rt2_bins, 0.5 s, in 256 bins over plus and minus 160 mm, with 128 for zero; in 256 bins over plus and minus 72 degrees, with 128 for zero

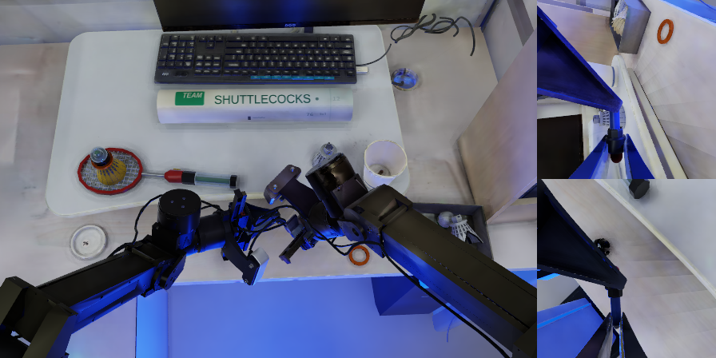R 298 -46 120, 23 47 -85, 72 -67 -18, 7. L 321 -12 115, 30 -90 -31, -28 23 -93, 15. Camera 14 5 909, 43 -2 -90, -5 -100 -1

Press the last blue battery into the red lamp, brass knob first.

0 130 131 128 128 128 128 255 127 126 128 128 128 128 255
